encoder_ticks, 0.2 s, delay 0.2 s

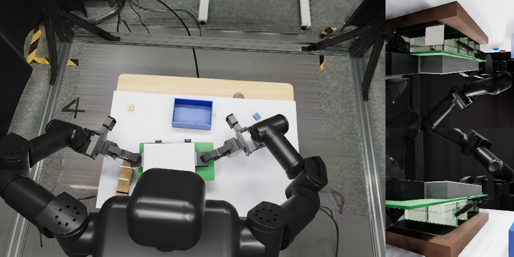R joints -42 -41 60 -77 -63 73 84, 282 -93 82, -45 89 0, -1 -1 -100, 29. L joints -67 60 -108 -84 97 45 -74, 265 155 85, -29 -96 0, -1 0 100, 37. Camera 11 -47 1252, 32 0 -95, 5 -100 1
1572,1577,2730,1175,1328,2874,3000,29,1288,2727,822,1095,3155,2565,1204,37

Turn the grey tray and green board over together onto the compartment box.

1572,1577,2730,1174,1327,2874,3000,12,1282,2732,819,1113,3136,2570,1177,37
